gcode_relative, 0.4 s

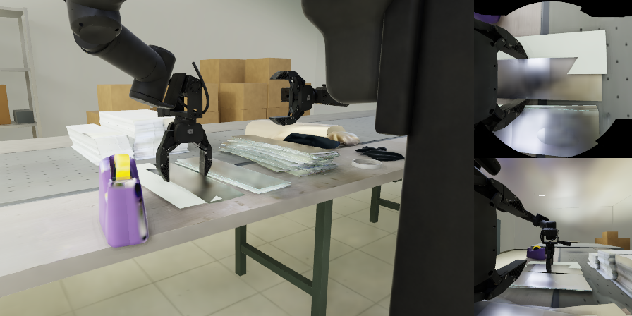R 355 -85 195, 0 100 0, 0 0 -100, 107. L 387 168 -7, 0 4 -100, 0 -100 -4, 101. Camera -399 581 254, 78 -58 -22, -59 -80 0

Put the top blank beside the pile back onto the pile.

T1 G91 G1 X0.0 Y0.0 Z0.0 A0.0 B0.0 C0.0 S108.0
T2 G91 G1 X-3.7 Y-33.3 Z31.0 A-0.6 B0.0 C0.2 S89.9
